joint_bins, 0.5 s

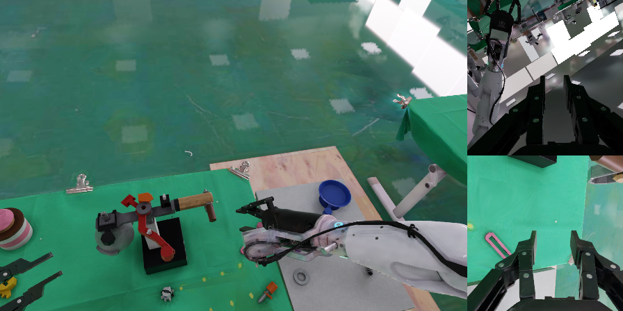R joints 94 -38 -117 82 -20 2 -59, 532 -184 149, 58 43 -70, 74 8 66, 40. L joints -64 22 96 -68 -26 70 -93, 391 131 373, 50 -86 -9, 79 41 45, 22. Camera 220 -48 763, 63 -19 -75, -20 -98 7

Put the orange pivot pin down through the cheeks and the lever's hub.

143 106 98 126 183 156 168 107 128 128 128 128 128 128 128 59
